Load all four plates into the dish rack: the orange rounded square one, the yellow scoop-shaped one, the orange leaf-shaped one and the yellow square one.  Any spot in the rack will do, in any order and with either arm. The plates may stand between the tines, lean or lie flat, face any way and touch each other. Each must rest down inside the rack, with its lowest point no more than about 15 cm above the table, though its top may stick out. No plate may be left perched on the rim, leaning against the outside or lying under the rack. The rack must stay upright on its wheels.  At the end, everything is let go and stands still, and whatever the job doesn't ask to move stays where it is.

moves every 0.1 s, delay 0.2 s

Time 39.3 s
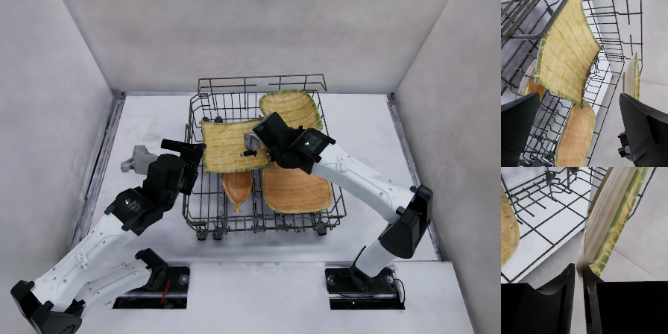C557 R535672387509563577489424564007 L464672369507544590531414540090

R508507505515513503493
R507497506514510501493
R507491505513509500493
R506489505512507499493
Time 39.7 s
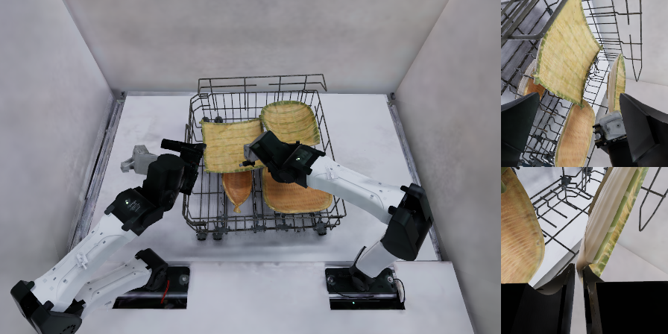C557 R535683386512561578494422562007 L464672370507544590530413540090

R506489504512507498493
R506490504511506498493
R506490504511506498493
R507491504509506497493
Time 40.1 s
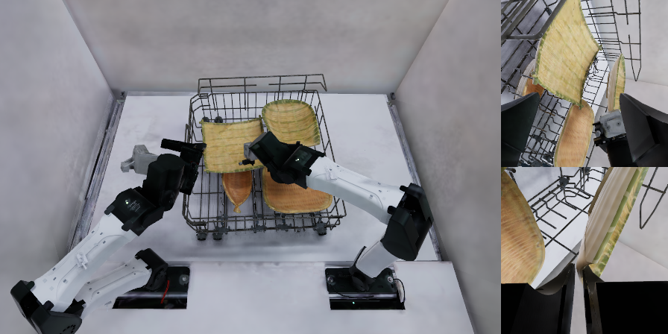C557 R535683386513559580497420560007 L464672370507543590530413539090

R507489504508505498493
R507490503507504498493
R506493502505503498493
R505496500502502498493
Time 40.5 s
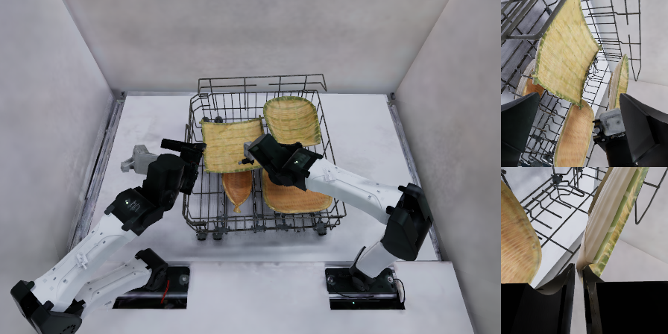C557 R535681387515554583498416555008 L464672370507543590530413539090

R503496499
R501497499
R501498499
hold
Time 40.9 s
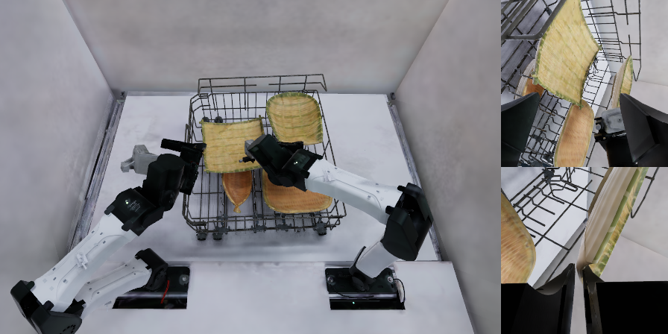C557 R536681388518552584498415553008 L464672370507543590530413539090

hold
hold
hold
R499498500
R498497501
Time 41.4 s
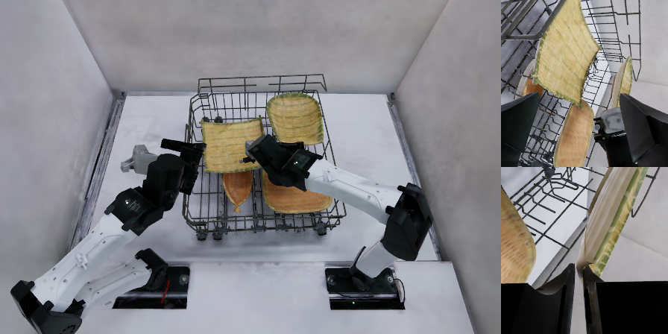C557 R537681387519552583497415553008 L464672370507543590530413539090

R498497501
R498497501
R498497501
R498498501
